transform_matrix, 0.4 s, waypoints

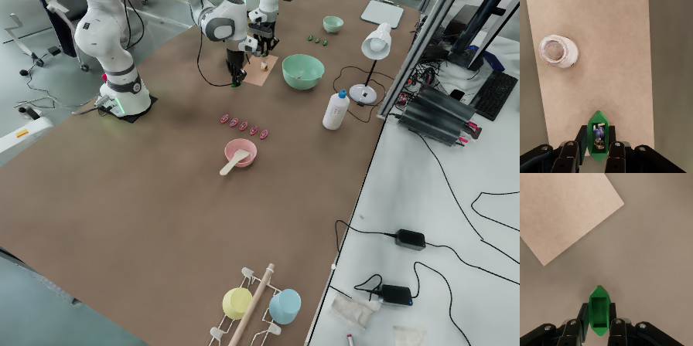R 323 -203 52, 2 -1 -100, 89 -46 2, 25. L 319 108 34, -1 0 -100, -100 -3 1, 25. Camera 861 -1142 883, -21 53 -82, 89 45 6
right matrix: 0.459 0.888 0.016 0.323 0.889 -0.459 -0.011 -0.203 -0.002 0.019 -1.000 0.052; gripper: 0.025
left matrix: 0.032 -0.999 -0.008 0.319 -0.999 -0.032 0.002 0.108 -0.002 0.008 -1.000 0.034; gripper: 0.025

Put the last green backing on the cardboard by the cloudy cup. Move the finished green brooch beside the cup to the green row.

right matrix: 0.269 0.963 -0.002 0.325 0.963 -0.269 -0.008 -0.174 -0.008 0.000 -1.000 0.047; gripper: 0.000
left matrix: 0.032 -0.999 -0.005 0.328 -0.999 -0.032 0.003 0.180 -0.003 0.005 -1.000 0.044; gripper: 0.000
